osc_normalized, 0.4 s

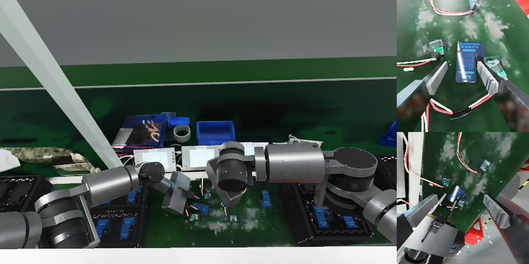R 339 -70 151, -2 5 -100, -90 -44 0, 67. L 351 16 27, -12 -63 -76, -98 19 0, 43. Base. Camera 83 -1 848, 63 0 -78, -1 -100 -1

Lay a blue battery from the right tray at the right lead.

[0.000, 0.000, 0.000, 0.000, 0.000, 0.000, -0.69, -0.010, 0.012, 0.141, 0.004, 0.001, -0.003, -0.09, 0.000, 0.000, 0.000]
